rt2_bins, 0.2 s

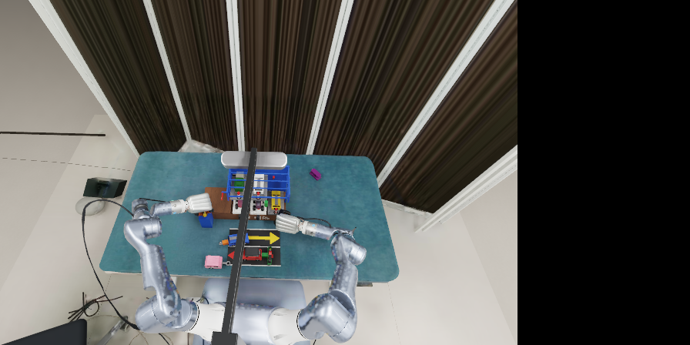R 466 -125 87, 50 6 -87, -10 99 1, 16, tips -19 99 103, -38 115 130, -34 77 77, -48 82 64, -65 80 58. L 455 249 111, -1 0 -100, 36 -93 0, 12, tips -6 102 109, 12 111 143, 13 82 72, 32 78 72, 49 80 66. Camera -93 -35 1273, 56 3 -82, 5 -100 0

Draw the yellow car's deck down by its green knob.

0 128 128 128 128 128 128 248 128 128 128 128 128 128 128 128 128 128 128 128 128 128 128 128 128 128 128 128 128 255 128 128 128 128 128 128 128 128 128 128 128 128 128 128 128
